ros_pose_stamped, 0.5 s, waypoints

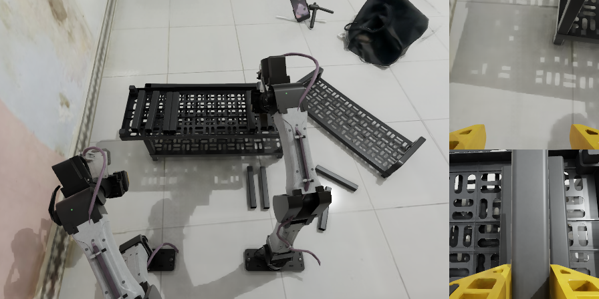R 417 -165 331, 61 4 -79, 2 -100 -3, 22. L 188 289 254, 63 11 -77, 18 -98 0, 53. Camera -117 -35 940, 51 -1 -86, 0 -100 2
right_pose: {position: {x: 0.4174, y: -0.1653, z: 0.3312}, orientation: {x: -0.946, y: -0.004, z: -0.325, w: 0.018}}
right_gripper: {position: 0.0222}
left_pose: {position: {x: 0.1881, y: 0.2889, z: 0.2539}, orientation: {x: -0.936, y: -0.083, z: -0.341, w: 0.031}}
left_gripper: {position: 0.0533}

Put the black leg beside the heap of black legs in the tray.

right_pose: {position: {x: 0.4485, y: -0.1041, z: 0.3148}, orientation: {x: -0.946, y: -0.008, z: -0.324, w: 0.000}}
right_gripper: {position: 0.0185}
left_pose: {position: {x: 0.1884, y: 0.2884, z: 0.2540}, orientation: {x: -0.936, y: -0.081, z: -0.341, w: 0.030}}
left_gripper: {position: 0.0522}
